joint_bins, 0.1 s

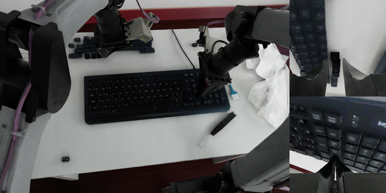R joints -14 105 65 -53 -20 -13, 268 -244 32, 3 34 -94, -3 -94 -34, 0. L joints -28 145 131 -71 6 62, 447 12 24, 4 -13 -99, -100 0 -4, 24. Camera 45 -1 558, 40 -14 -91, -16 -98 8

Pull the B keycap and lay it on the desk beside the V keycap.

128 128 128 128 128 128 0 128 124 128 128 128 128 86
